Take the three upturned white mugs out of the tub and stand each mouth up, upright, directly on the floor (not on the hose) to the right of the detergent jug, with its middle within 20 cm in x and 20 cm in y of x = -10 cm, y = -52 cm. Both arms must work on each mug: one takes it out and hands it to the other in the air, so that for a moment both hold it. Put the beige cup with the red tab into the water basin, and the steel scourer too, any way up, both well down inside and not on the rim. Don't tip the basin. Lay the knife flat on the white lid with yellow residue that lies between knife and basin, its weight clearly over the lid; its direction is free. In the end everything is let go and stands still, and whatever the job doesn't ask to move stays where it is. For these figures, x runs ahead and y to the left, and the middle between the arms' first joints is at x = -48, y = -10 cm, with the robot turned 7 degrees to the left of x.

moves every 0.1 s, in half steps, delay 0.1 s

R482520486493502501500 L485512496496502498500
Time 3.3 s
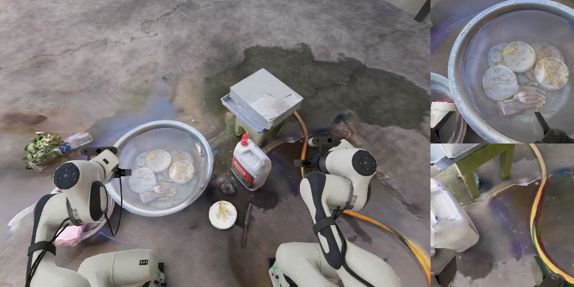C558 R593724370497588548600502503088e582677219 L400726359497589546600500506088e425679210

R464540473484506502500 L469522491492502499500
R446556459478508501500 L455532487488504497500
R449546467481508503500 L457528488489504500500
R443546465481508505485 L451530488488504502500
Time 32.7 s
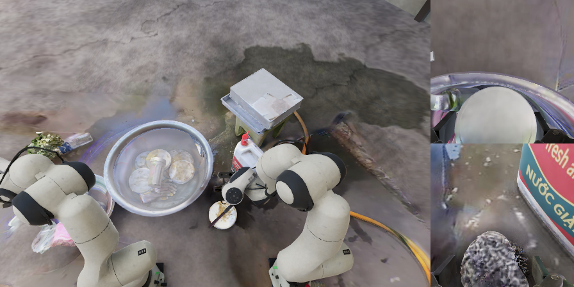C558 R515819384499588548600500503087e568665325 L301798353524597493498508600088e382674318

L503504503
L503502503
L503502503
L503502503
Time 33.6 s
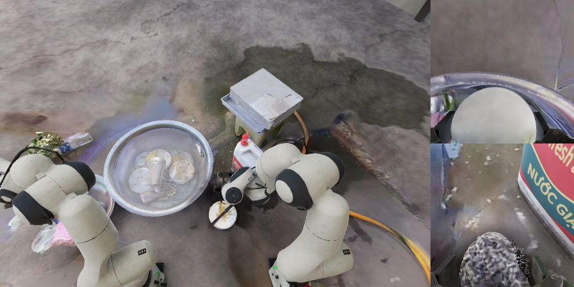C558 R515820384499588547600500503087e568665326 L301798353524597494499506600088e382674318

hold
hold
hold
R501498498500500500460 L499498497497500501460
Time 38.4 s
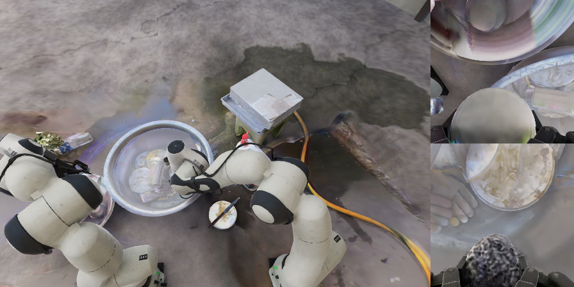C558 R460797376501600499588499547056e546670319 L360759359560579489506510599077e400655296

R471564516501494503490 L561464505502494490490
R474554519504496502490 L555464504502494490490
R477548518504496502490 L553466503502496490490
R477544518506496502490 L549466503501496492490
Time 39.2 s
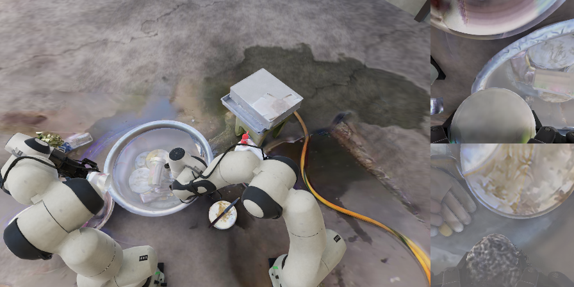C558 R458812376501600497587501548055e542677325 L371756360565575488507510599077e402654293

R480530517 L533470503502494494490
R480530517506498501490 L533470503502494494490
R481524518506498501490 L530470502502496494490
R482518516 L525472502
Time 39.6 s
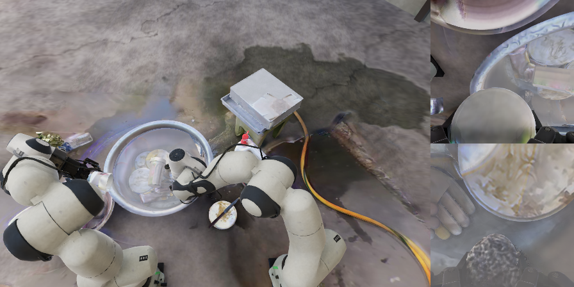C558 R458814376501600498587501549055e541678325 L373755361566574489506510599077e403654292

R482514516 L521472502
R482510516 L518474503
R482510516 L518474503
R484510517 L518474503
R485512515 L518474503
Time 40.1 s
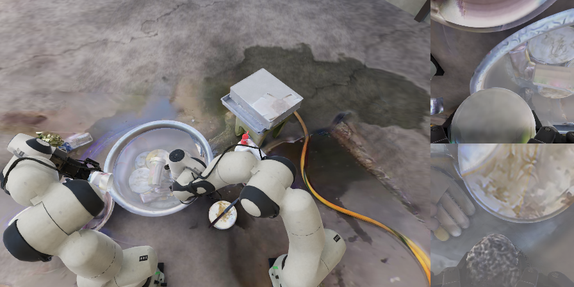C558 R458815376500600498587501549055e540679326 L374755360567574489507510599077e403653292

R486512513 L518474503
R487510510 L514476502
R489508510 L509482499
R489508510 L503490497
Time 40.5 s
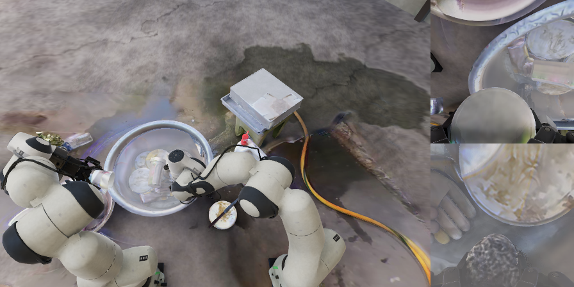C558 R457815376500600499587500549055e540679325 L376753361567573489506509599077e403653291

R489508510 L499498497
R491508511 L497504497
R491508511 L498506499
R491508511 L499506502
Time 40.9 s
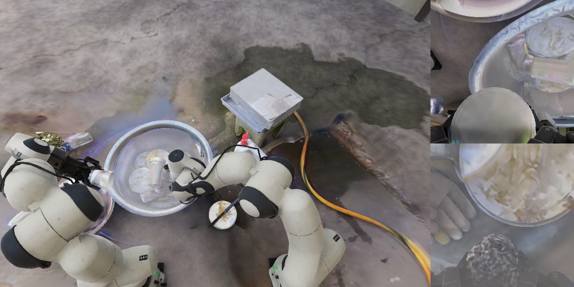C558 R457815377500600499587500549055e540679325 L376751360568573491505508600077e404652289

R489508510 L498506504
R490508509 L498504504
R491508507 L496504505
R493506506 L497504503
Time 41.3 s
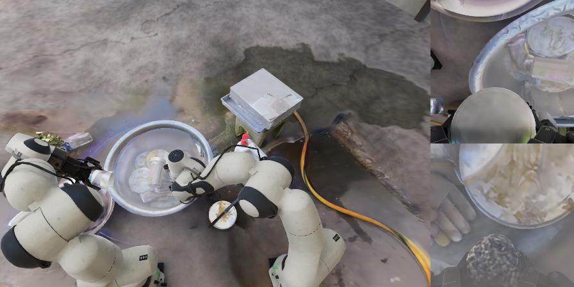C558 R456815377500600499587500549055e539680325 L377751360568573491505508600077e404652289

R493506506 L495504502
R493504506 L495504502
R493504506 L495504502
R493504506 L497504503
R495504507 L497504503
R495504507 L497504503
R496504505 L497504503
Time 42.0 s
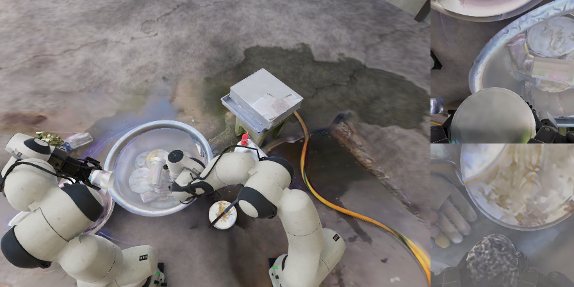C558 R456816377500600500587500549055e539680325 L377751360568573491505508600077e404652289

R497504503 L497504503
L497504503
L497504503
L497504503
L497504503
L497504503
L497504503
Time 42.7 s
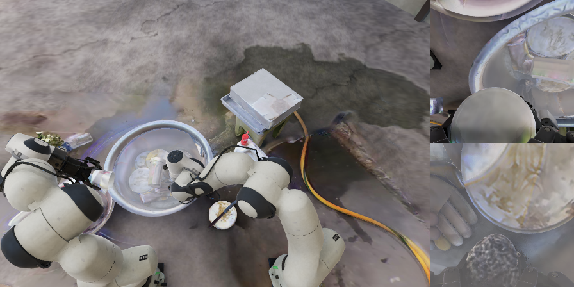C558 R456816378500600500587500549055e538680326 L377751360568573491505508600077e404652289

R502498501500500500533 L497504503
R502498501500500500533 L497504503
R500498500500500500533 L497504503
R501498498500500500526 L497504503
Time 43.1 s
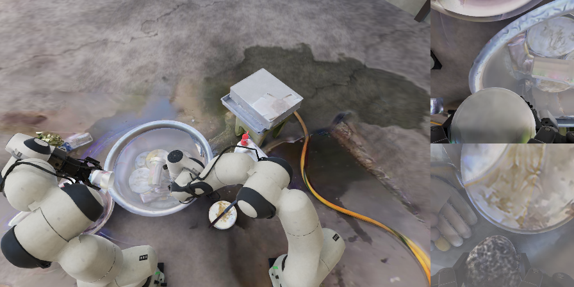C558 R456816378500600500587500549067e538681326 L377751360568573491505508600077e404652289

R501500498500500500514 L497504503
L497502503
L497500503
L497498503
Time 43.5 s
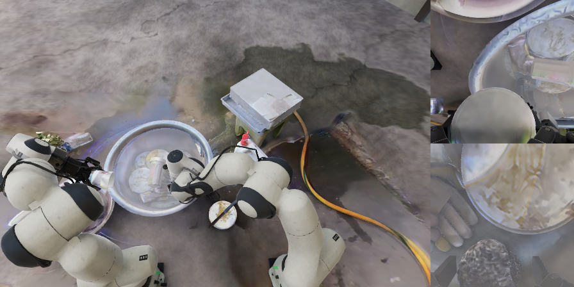C558 R455816378500600500587500549087e538681326 L376752360568573490505509600077e404653289

hold
hold
hold
hold
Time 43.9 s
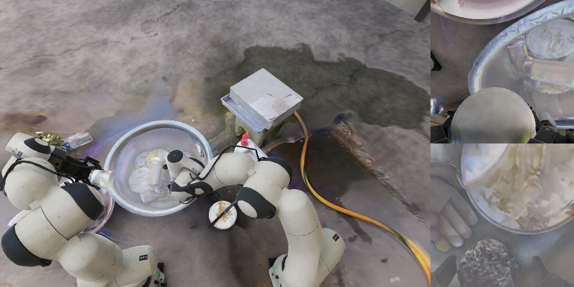C558 R455816378500600500587500549087e538680325 L376752361567573491505509600077e404653290

hold
R503470499 L515496500
R504440500 L528492501500500496490
R505410498 L539490501499500493490
R509416495 L536490498499500493490
R513402490 L539490495499500493490
R515398485 L542490494497498492490
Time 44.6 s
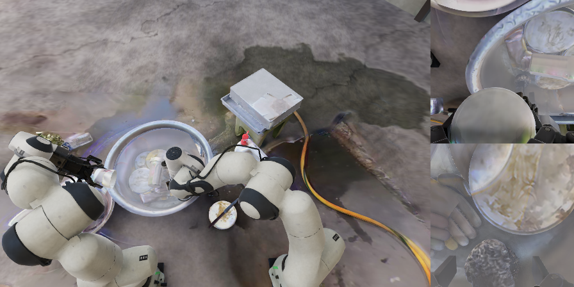C558 R454808380500600502587499549087e540677323 L379751362569572490506508599077e404653290

R519392482494500499500 L549488493497498492490
R517414481492500499500 L543490492496496494490
R518412479489502504500 L547486492496496494490
R518410477488502508500 L553482492497496492490
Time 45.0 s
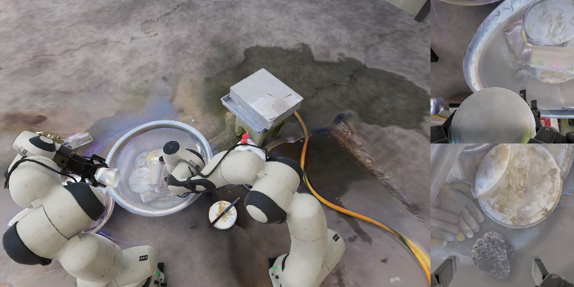C558 R455796380500600504587498549087e543672320 L383750363571569489507508599077e404653290

R519416476488502508500 L554482491497496492490
R523410473487502516500 L563478490497496492490
R526406465486504522500 L569476491497494492490
R531406463485506530489 L576470489498494490490
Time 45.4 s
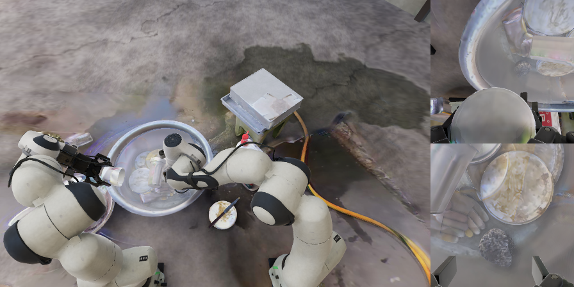C558 R454784380494600501589505546087e549667316 L390749365575566488508508599077e405652290

R534408462486508538489 L582468487498494490490
R535416463488510543487 L582468485498494490490
R538426462489510545500 L582468485496494489490
R538432462489512545495 L581470485497494488490
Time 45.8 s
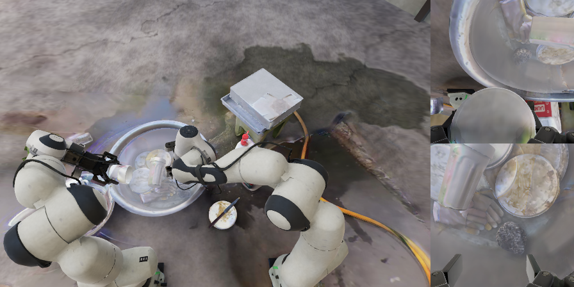C558 R455773378477597496589523540075e556661311 L398747366578562488509508599077e406652288

R537436464491514546500 L581470485497496488490
R537438466491514546495 L578472486496496489490
R536438467493514547500 L578472486496496489490
R536436467493514547495 L580470486496496489490
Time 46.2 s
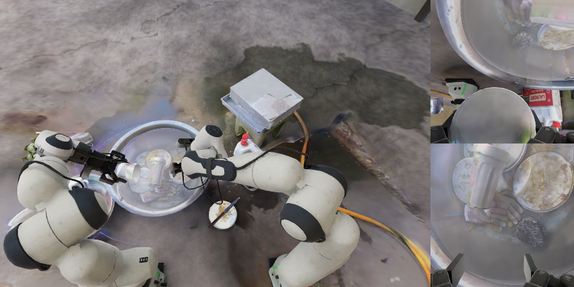C558 R457765375454588493584546530070e564655304 L408744367582557488509508599077e408651287

R535434469495516548500 L581470485496494489490
R532434470495516548495 L579470484496494489490
R532432470495516548500 L578470481496494489490
R530432470494516550500 L577472483496496489490
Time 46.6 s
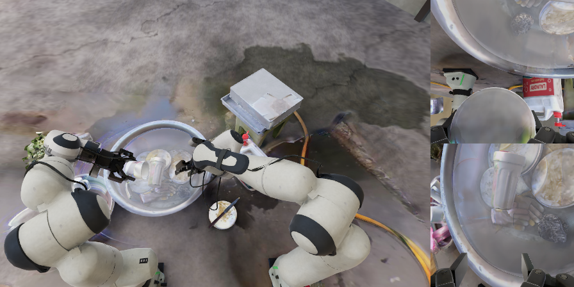C558 R460757373433574494572566519065e569652296 L418742368585551487510508599077e409651285

R530428470493516551500 L577472483496496489490
R530424471495516552500 L577472483496496489490
R529422473495516552500 L577472483496496489490
R528420475495516552493 L577472483496494489490
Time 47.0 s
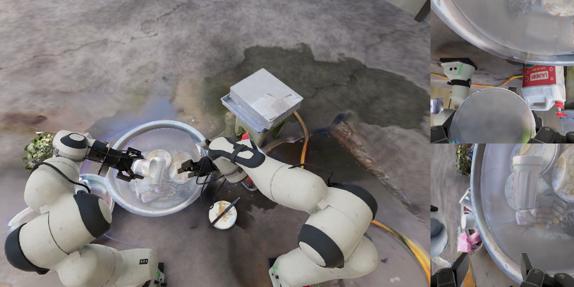C558 R462749369416554498554584507064e573651288 L428739369588545487511507599077e410651284

R528418475497518553493 L575472482495494491490
R529418478497518553491 L575474482495494491490
R529418478499520554500 L574474484495494491490
R508438486502514540500 L571476482495494496490
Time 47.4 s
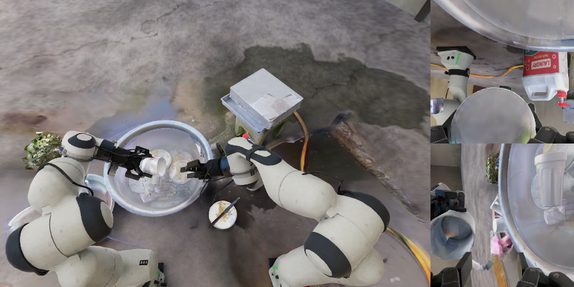C558 R464742367407536502535593498055e576650284 L437736369591540486512507599077e411650283

R490456493506510527500 L563480481496494498490
R474470500506506516500 L554482480497494503490
R464474502508504512500 L544484478497494503490
R462480503509504510500 L538486477497494503490
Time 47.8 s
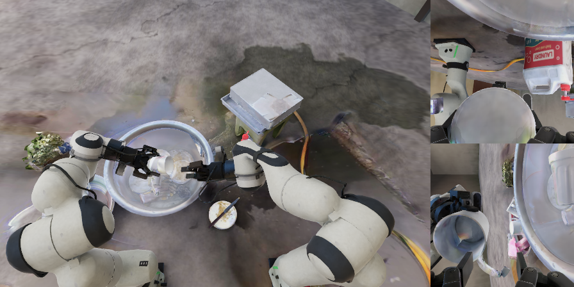C558 R464739365403526505525597495054e577650282 L445734369592537486512508599077e412650281

R464484508507504509500 L533488479497492503490
R467490512508504508500 L530490480497492503490
R467494516508504506500 L528490480497492503490
R468494519508504506500 L528490480497494503490
